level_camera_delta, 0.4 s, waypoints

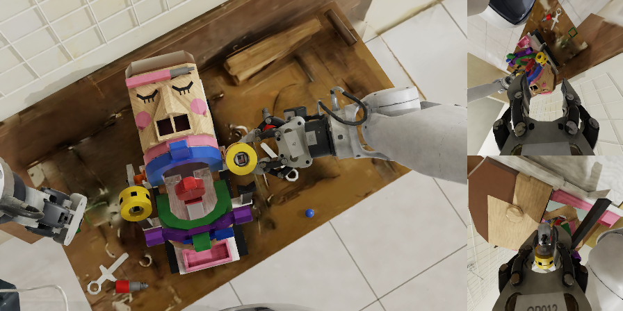R 7 941 253, -96 25 -13, 22 37 -90, 23. L -215 726 124, 19 98 2, -93 17 33, 62. Camera 1114, 0 97 26, 100 0 0

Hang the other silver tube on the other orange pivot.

R499499500532500508485 L500500500500500500501
